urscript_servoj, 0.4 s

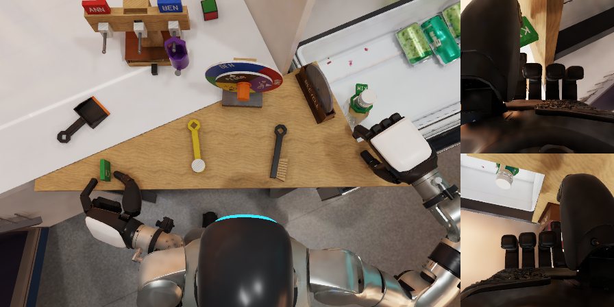R joints 19 -59 -45 10 -26 -68 14, 244 -257 78, 16 57 -81, 73 48 49, 35, tips -65 75 187, -70 128 192, -56 85 122, -74 95 116, -93 101 109. L joints 46 6 -10 -47 2 19 69, 177 307 31, 93 33 -15, 31 -94 -16, 37, tips -25 -66 197, -26 -124 202, -29 -83 134, -49 -87 131, -70 -93 128. Camera 81 27 878, 18 0 -98, -1 -100 0
servoj([0.3347, -1.0361, -0.7896, 0.1715, -0.4567, -1.1915, 0.2486]) # right
rq_move(166) # right
set_thumb([-0.065, 0.075, 0.187]) # right
set_index([-0.070, 0.128, 0.192]) # right
set_middle([-0.056, 0.085, 0.122]) # right
set_ring([-0.074, 0.095, 0.116]) # right
set_little([-0.093, 0.101, 0.109]) # right
servoj([0.8100, 0.1037, -0.1704, -0.8127, 0.0426, 0.3388, 1.2073]) # left
rq_move(158) # left
set_thumb([-0.025, -0.066, 0.197]) # left
set_index([-0.026, -0.124, 0.202]) # left
set_middle([-0.029, -0.083, 0.134]) # left
set_ring([-0.049, -0.087, 0.131]) # left
set_little([-0.070, -0.093, 0.128]) # left

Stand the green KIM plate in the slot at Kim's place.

rq_move(162) # right
set_thumb([-0.065, 0.076, 0.186]) # right
set_index([-0.070, 0.127, 0.192]) # right
servoj([0.7119, 0.0951, -0.1416, -0.7677, 0.0388, 0.4022, 1.2127]) # left
rq_move(183) # left
set_thumb([-0.025, -0.070, 0.196]) # left
set_index([-0.026, -0.121, 0.201]) # left
